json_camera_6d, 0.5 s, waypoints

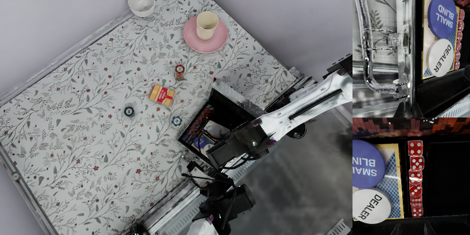R 171 92 698, -5 16 99, 61 -78 16, 23. L 140 196 698, 12 -37 92, 53 -77 -37, 11. Camera 759, 0 -23 -97
{"right": {"position": [0.171, 0.092, 0.698], "rotation": [-0.789, -0.612, 0.053, 0.612, -0.775, 0.156], "gripper": 0.023}, "left": {"position": [0.140, 0.196, 0.698], "rotation": [-0.842, -0.529, -0.102, 0.526, -0.765, -0.371], "gripper": 0.011}}

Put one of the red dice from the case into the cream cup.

{"right": {"position": [0.174, 0.091, 0.684], "rotation": [-0.782, -0.622, 0.045, 0.619, -0.765, 0.175], "gripper": 0.022}, "left": {"position": [0.141, 0.194, 0.702], "rotation": [-0.848, -0.520, -0.103, 0.516, -0.768, -0.379], "gripper": 0.000}}
